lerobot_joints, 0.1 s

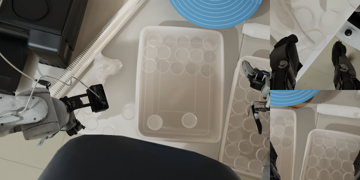R joints -89 -71 99 -128 -67 -2 67, 454 -286 224, 81 12 -58, 15 -99 0, 120. L joints 32 -28 3 -127 36 10 -58, 240 179 67, 10 -18 -98, -87 -50 0, 50. Camera 183 -1 1029, 17 3 -98, 20 -98 0
{"right_j1.pos": -88.6, "right_j2.pos": -70.7, "right_j3.pos": 98.8, "right_j4.pos": -127.6, "right_j5.pos": -66.6, "right_j6.pos": -2.3, "right_j7.pos": 66.9, "right_grip.pos": 100, "left_j1.pos": 31.5, "left_j2.pos": -27.8, "left_j3.pos": 3.4, "left_j4.pos": -126.8, "left_j5.pos": 36.2, "left_j6.pos": 9.8, "left_j7.pos": -58.0, "left_grip.pos": 41}

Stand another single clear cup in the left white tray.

{"right_j1.pos": -88.6, "right_j2.pos": -70.7, "right_j3.pos": 98.8, "right_j4.pos": -127.6, "right_j5.pos": -66.6, "right_j6.pos": -2.3, "right_j7.pos": 66.9, "right_grip.pos": 100, "left_j1.pos": 34.2, "left_j2.pos": -27.7, "left_j3.pos": 2.7, "left_j4.pos": -125.1, "left_j5.pos": 37.5, "left_j6.pos": 9.0, "left_j7.pos": -56.4, "left_grip.pos": 41}
